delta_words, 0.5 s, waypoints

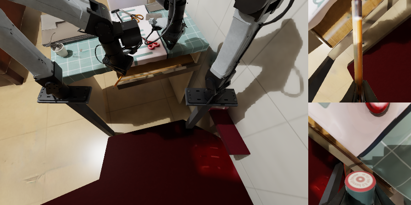R 78 471 517, -1 100 2, 49 -1 87, 25. L -132 488 378, 4 100 8, 90 0 -43, 7. Camera 957, 0 90 43, 100 0 0

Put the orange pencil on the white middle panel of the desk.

R right 35 up 15 away 158 tipnear 1 cw 11 tipright 1 close 11 L right 16 up 28 away 163 ccw 27 tipleft 1 close 6
